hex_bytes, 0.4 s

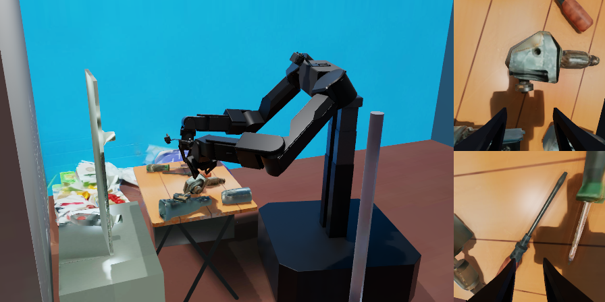R -185 746 1923, -8 97 -25, -26 22 94, 31. L -105 710 1675, -13 90 42, 83 -13 55, 52. Camera 817, 0 34 94, 100 0 0

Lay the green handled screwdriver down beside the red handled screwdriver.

8FE9457E488D7518EEC098027FF7FC80080080077D
